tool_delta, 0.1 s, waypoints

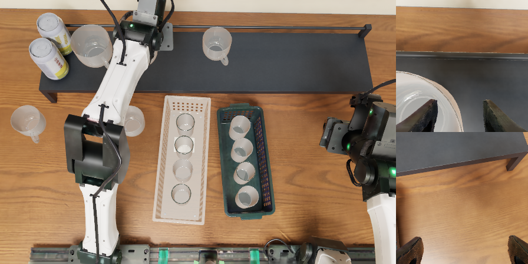R 348 709 247, 10 78 62, 99 0 -15, 70. L -93 766 520, 1 81 59, 100 -1 0, 39. Camera 928, 3 95 31, 100 -3 0

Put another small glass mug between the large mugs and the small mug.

R501500500500500499501 L512500448501496500501
